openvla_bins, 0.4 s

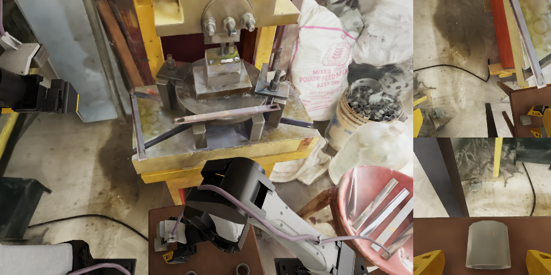R -119 315 711, -83 42 37, -14 -80 59, 63. L -327 -66 486, 4 16 99, 100 0 -4, 94. Camera 1347, -2 -58 -81

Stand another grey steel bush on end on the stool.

123 132 132 128 128 128 173 128 128 128 128 128 128 255
